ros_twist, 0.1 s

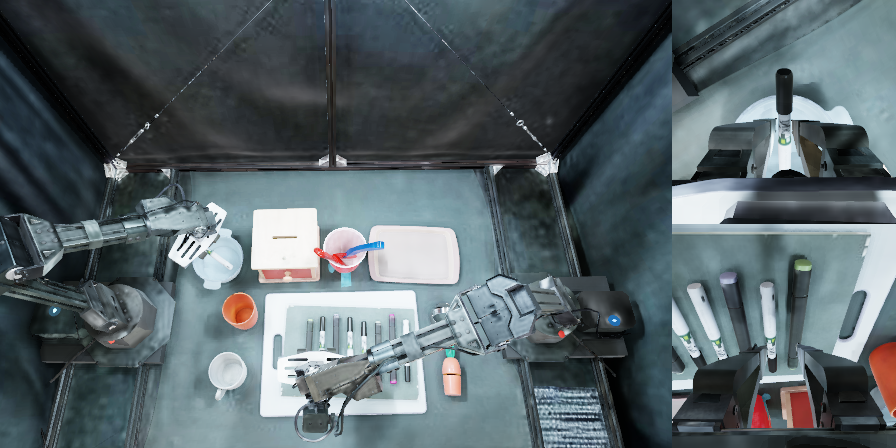R -89 39 75, 33 6 -94, 2 100 7, 21. L 162 304 79, 18 24 -95, 85 -52 3, 13. Camera -239 -4 1061, 42 -1 -91, -1 -100 0

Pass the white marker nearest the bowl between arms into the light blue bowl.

right_twist: {linear: {x: -0.001, y: 0.003, z: 0.008}, angular: {x: 0.02, y: 0.03, z: 0.02}}
right_gripper: {position: 0.020}
left_twist: {linear: {x: -0.001, y: -0.001, z: -0.004}, angular: {x: 0.00, y: 0.00, z: 0.00}}
left_gripper: {position: 0.000}
